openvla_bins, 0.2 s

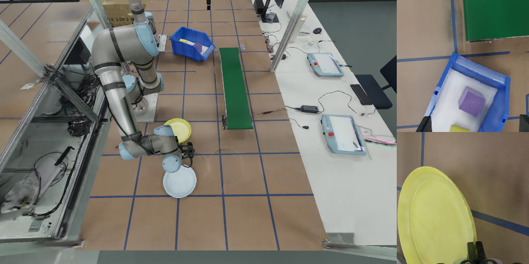R -125 69 1003, -5 -20 98, 9 97 21, 4. L 72 -862 1185, 4 52 85, -6 86 -51, 88. Camera 967, -2 -50 -87

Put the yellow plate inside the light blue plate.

130 148 116 125 140 151 0 128 128 128 128 128 128 255
